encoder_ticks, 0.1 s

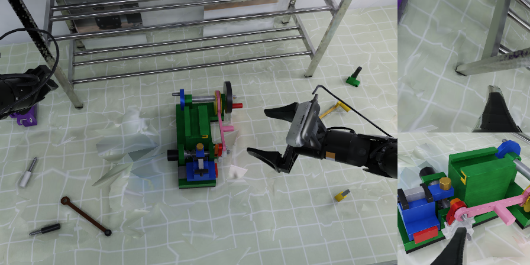R joints 4 100 -42 -70 -50 30, 375 -115 122, 55 74 -40, 83 -54 13, 87. L joints 13 111 -88 -38 37 5, 524 332 154, 65 -21 -73, 29 -82 50, 37. Camera 92 59 676, 47 -7 -88, -14 -99 0
2092,3181,1566,1248,1482,2393,87,2201,3305,1045,1611,2470,2108,37

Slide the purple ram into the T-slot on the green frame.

2090,3161,1583,1236,1498,2486,86,2235,3381,962,1758,2434,2218,36
